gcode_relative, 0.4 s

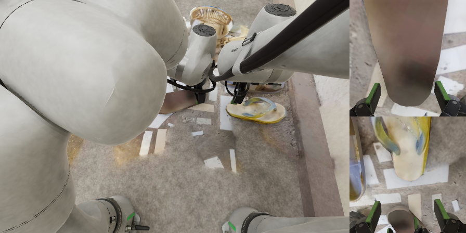R 478 -188 112, 1 3 -100, -99 14 0, 90. L 520 -35 27, 0 1 -100, 95 33 1, 91. Camera 72 -2 700, 44 7 -90, 8 -100 -4

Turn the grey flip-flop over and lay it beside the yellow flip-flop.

T1 G91 G1 X0.2 Y-0.5 Z-0.4 A0.0 B0.1 C0.2 S90.3
T2 G91 G1 X-1.3 Y5.1 Z-10.2 A0.0 B0.0 C0.0 S90.8
